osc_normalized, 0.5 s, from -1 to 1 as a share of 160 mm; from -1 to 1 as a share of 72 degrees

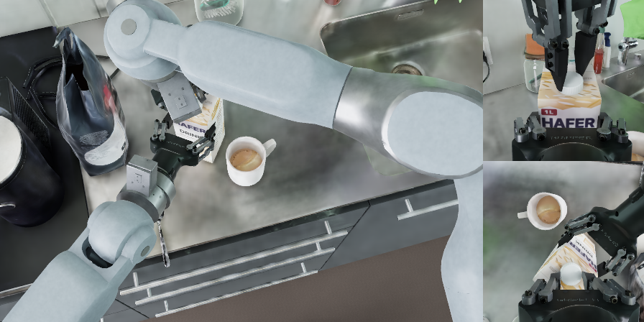R 607 -9 205, 18 -15 -97, -5 99 -16, 31. L 619 -18 141, 72 -61 -35, -65 -76 0, 71. Camera 167 52 1002, 36 -13 -93, -33 -94 0

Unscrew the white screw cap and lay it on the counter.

[-0.024, 0.020, 0.121, 0.001, 0.001, -0.007, 0.62, 0.000, 0.000, 0.000, 0.000, 0.000, 0.000, 0.02]
